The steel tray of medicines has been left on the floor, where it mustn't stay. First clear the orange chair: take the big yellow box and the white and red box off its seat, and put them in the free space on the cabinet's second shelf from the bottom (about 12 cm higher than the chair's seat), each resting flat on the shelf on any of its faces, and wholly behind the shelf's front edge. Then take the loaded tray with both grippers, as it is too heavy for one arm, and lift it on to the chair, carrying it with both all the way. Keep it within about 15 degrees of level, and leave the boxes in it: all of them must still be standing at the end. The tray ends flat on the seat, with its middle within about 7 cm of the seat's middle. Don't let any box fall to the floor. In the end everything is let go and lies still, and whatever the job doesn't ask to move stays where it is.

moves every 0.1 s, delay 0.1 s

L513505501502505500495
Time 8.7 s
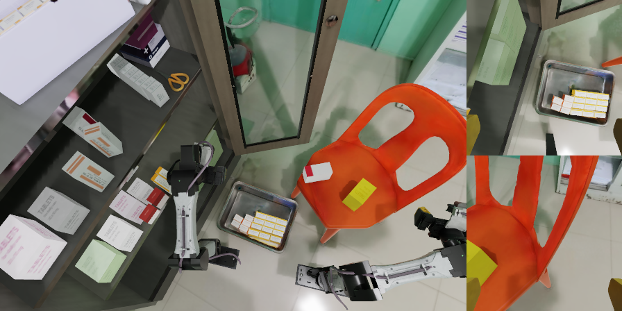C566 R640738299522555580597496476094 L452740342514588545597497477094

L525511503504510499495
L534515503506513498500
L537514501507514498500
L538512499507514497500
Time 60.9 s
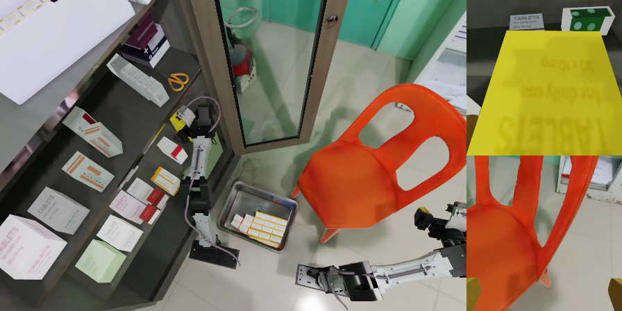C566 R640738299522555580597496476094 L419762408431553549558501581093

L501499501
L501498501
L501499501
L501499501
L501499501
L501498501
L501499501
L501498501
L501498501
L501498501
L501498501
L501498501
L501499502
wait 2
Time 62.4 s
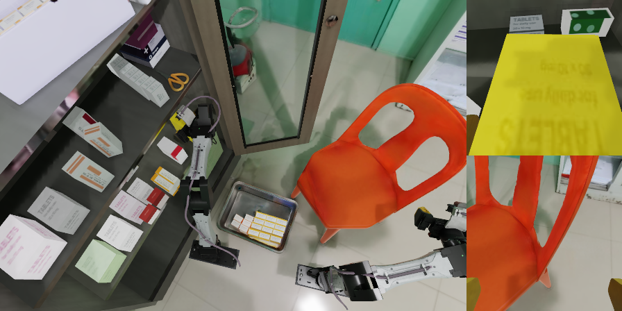C566 R640738299522555580597496476094 L419761408431552549558501581093

hold
hold
hold
R490509499499501500460 L511496493
R479519498497502500460 L520493486
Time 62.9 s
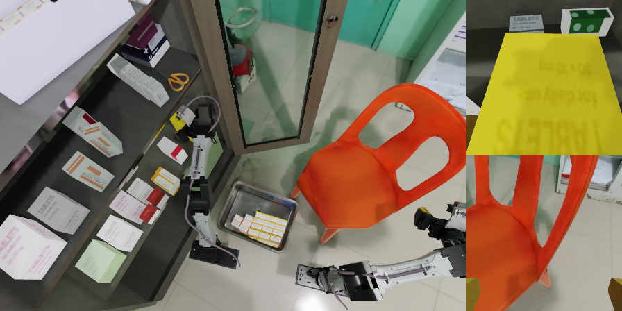C566 R640739299522555580597496476083 L419762408431553549558501581093

R470526495496503501476 L527488481
R466525496496503500493 L532483478
R466525496495503500500 L531477474504500500500
R466528496495504501500 L528475472504499500500
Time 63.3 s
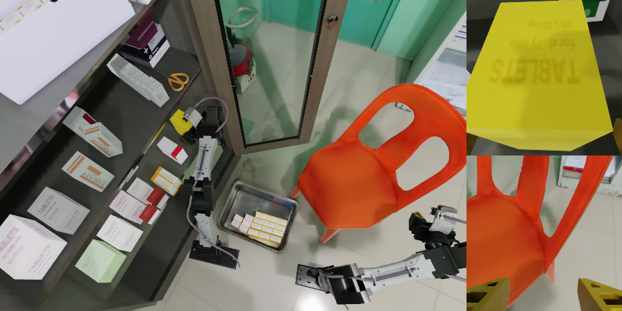C566 R631747297523557578597495475049 L427762404431554548559504581093

R468530496495504501500 L526479470504499499500
R468531495495505501500 L526485470504500499500
R469531495494505501500 L522497468502502498500
R469531495494505501500 L517507467500505497500
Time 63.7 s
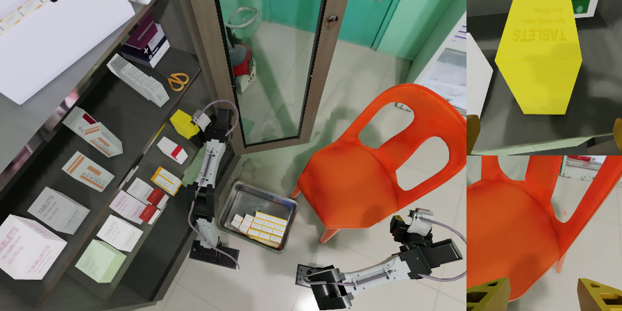C566 R620756296525560576596493474049 L437758397432554549560503580093

R470531495494505501500 L510517468499507496460
R470532494495506501500 L508522471498509495460
R471532494495506501500 L507526472496511495476
R471532494494506502500 L508529474495513496494
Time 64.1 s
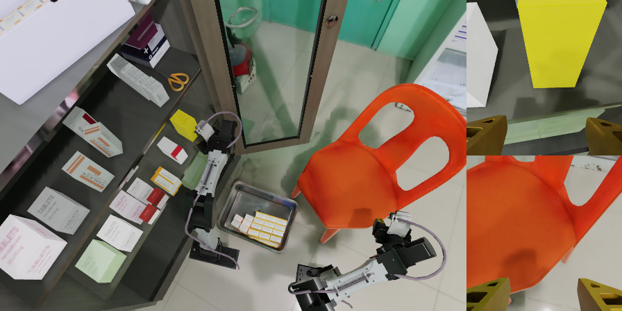C566 R609765295527564572596491472049 L440764388436556552564501577053

R472533494494506502500 L508531474494514496500
R473533493494507502500 L508532474493514496500
R474534493494508501500 L507533475493514496500
R475533493494508501500 L506533475493514496500
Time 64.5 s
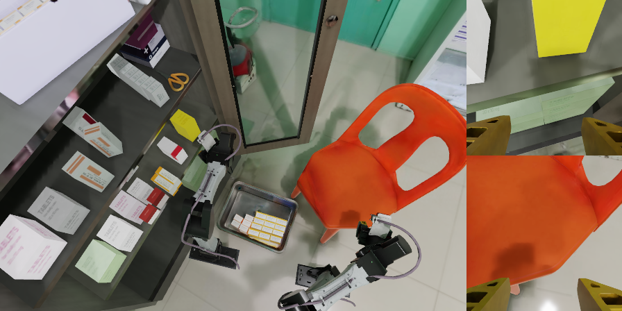C566 R597775295528567569595490471049 L441774382444561556572502570049

R476534492494508501500 L505533475493515496500
R477534491494509501500 L504533475493515496500
R478535492494510501500 L503533476493515496500
R479534492495511501500 L501535476493514497500
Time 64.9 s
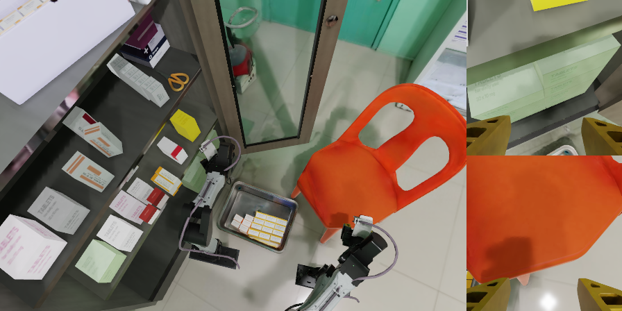C566 R586784294528570566595489472049 L443785375453566559580502560049

R481535491495512501500 L501535476493514497500
R483534491495513500500 L501536475493514497500
R485534491495513499500 L501535475493514497500
R486534491495514499500 L502534475493515497500
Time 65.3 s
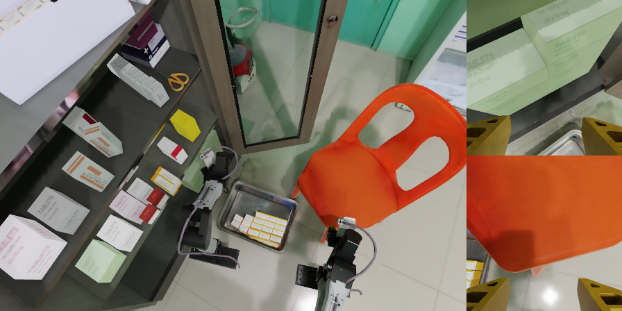C566 R575794294526573563596489474049 L443796369462570560586504551049

R488534492496515498500 L502534475493515498500
R488533493497516498500 L502534475493515498500
R489533494497516498500 L503535475493515498500
R490532494498516498500 L503536475493515498500
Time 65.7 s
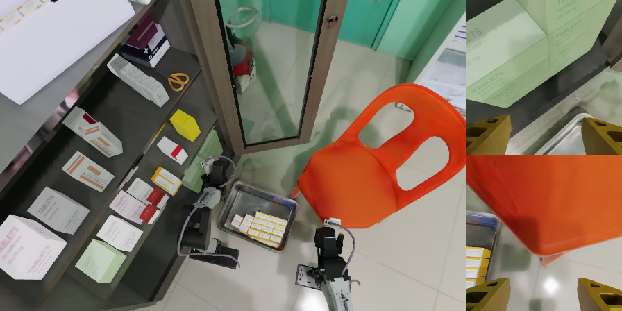C566 R565806293525578557596488474049 L443807364470574560591505541049

R490532496499516498500 L503539474492515498500
R490532497499515498500 L502543472490515498500
R489533497499513498500 L502544471490515499500
R489533497499511498500 L503543471490515499500
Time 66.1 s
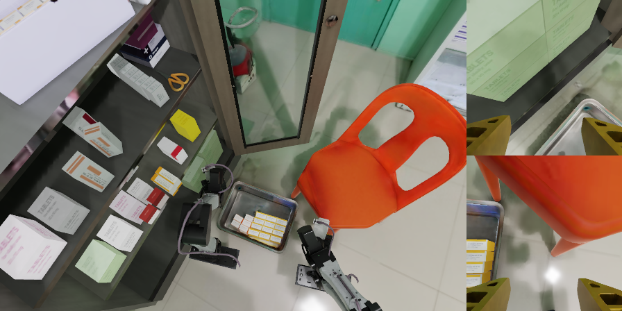C566 R556817294528581551594487469049 L442817359477577560595505530049

R489533498499510498500 L504542470490515499500
R490532500499509498500 L504541470490515499500
R489531503499507499500 L504541470491515499500
R486529509500506499500 L503540469491516499500
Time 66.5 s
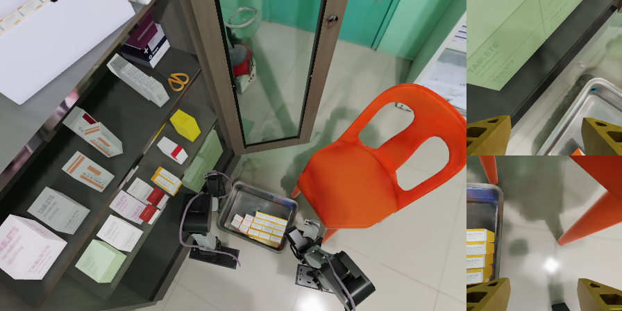C566 R550830293530585544592485465049 L442829353483581557598507519049

R482528514501504501500 L503540468490516499500
R481530515500503502500 L504538468491516499500
R484532515499503502500 L505537469491516499500
R485533516497502503500 L506536468491516499500
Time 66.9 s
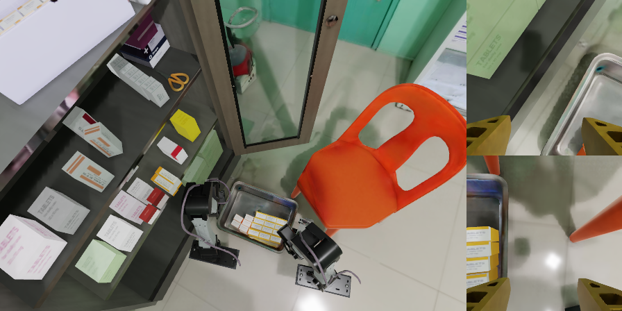C566 R545841296530586541592486463049 L441841347489584553599509507049

R487533519496501504500 L506535469491515500500
R489534520496500505500 L505534469492515500500
R494535522495500505500 L505534469492515500500
R497535521493498505500 L504533469492515499500
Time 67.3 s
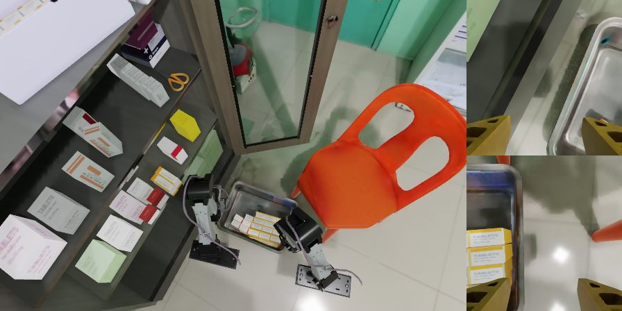C566 R539853303525589537592490461049 L440853340493587548599511495049

R498534523493498506500 L505532472493516499500
R498534524493497507500 L505530477494516499500
R498523516495497504500 L507518486497513499500
R499520514495496504500 L507514487497512499500
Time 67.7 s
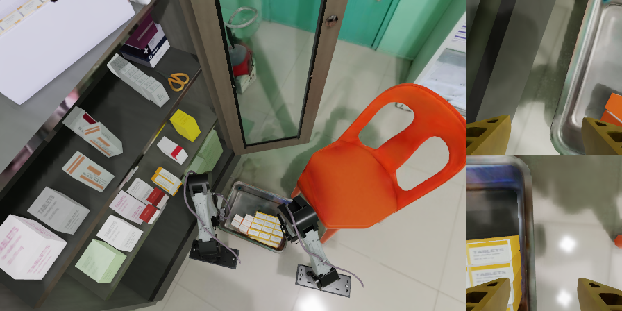C566 R538864311518593531592495461049 L440865332496591541598512483049

R500519514496497504500 L506513489498511499500
R503522515495498504500 L505516486497510499500
R503516508496498502500 L505509489498508498500
R502514506496498502500 L505506490499507498500
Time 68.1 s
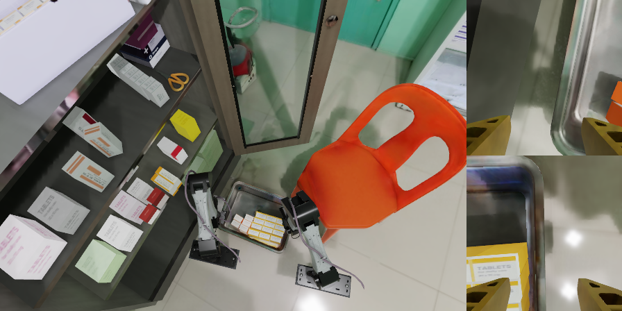C566 R538869316512595528592499462049 L440872330498592539596513475049

R502513505496498502500 L505505493500507498500
R504513506497499502500 L505506491499506498500
R504511505497499501500 L505505491499506498500
R504511503497499500500 L505503494500506497500
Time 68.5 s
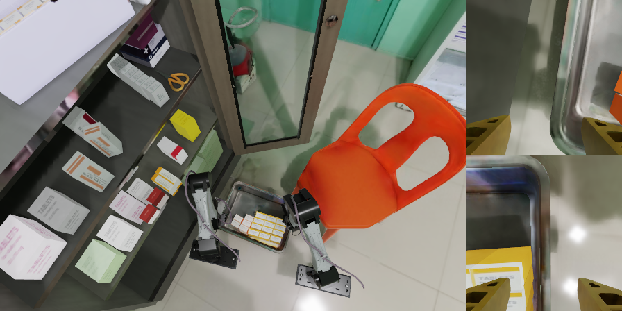C566 R538873319509596525593502462049 L439875328498593537595514471049

R504510504497499500500 L505503494500505497500
R505511503 L506502493500505497500
R505510503498499500500 L506502493499505497500
R504508501 L506500494499504497500
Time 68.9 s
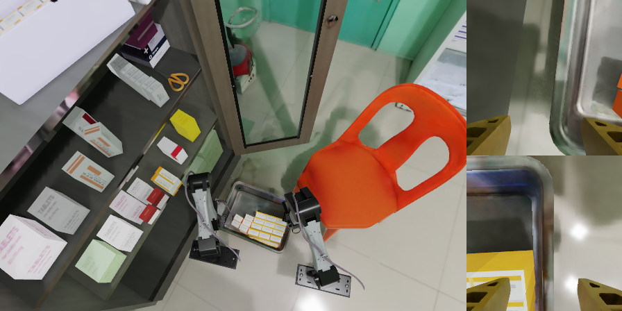C566 R538875321507597524593503463049 L439877327499593537594514468049

R504506499 L505498496500504497500
R504505498 L506497495500503497500
R504504498 L506497495500503497500
R505504498 L506496495500502497500
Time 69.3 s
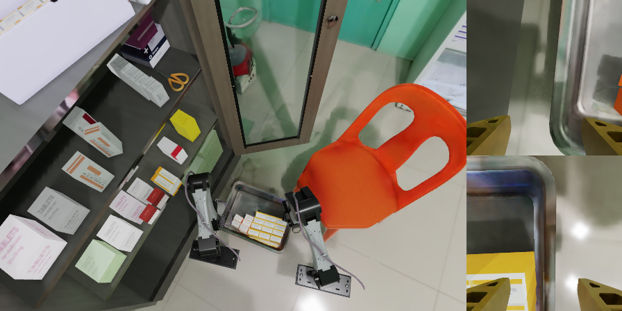C566 R537875321506597523593504463049 L439878326499593536593514467049

R505504498 L506496496500502497500
R505504498 L506496496500502497500
R505504498 L506496496500503497500
R505504498 L506496497500503497500
R504504498 L506496496500502497500
R503502499 L506496497500502497500
R502501500 L506496496500502497500
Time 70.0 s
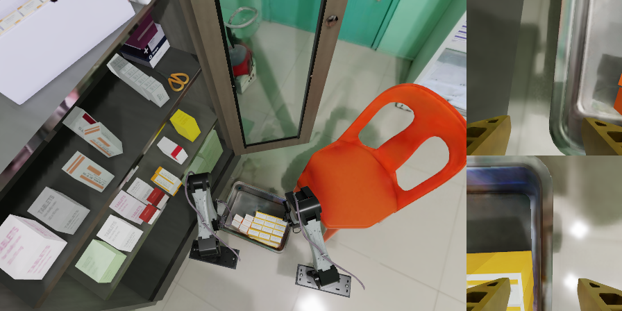C566 R538876320506597522593503463049 L439878326499593536593514467049

R502500501 L506496496500503497500
R502500501 L506496496500503497500
R502500501 L506496496500502497500
R502500501 L506496496500502497500
R502500501 L506496496500502497500
R502500501 L506496496500503497500
L506496496500503497500
L505496496500502497500
L505496496500502497500
L505496496500502497500
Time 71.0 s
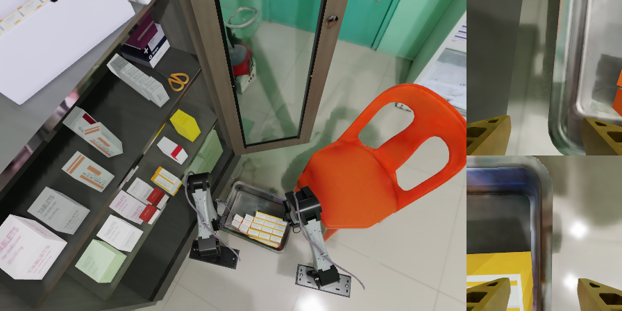C566 R538876321506597522593502464049 L440878326499593537593514466049

L504496496
L504496496
L504496496
R501508504 L503504496
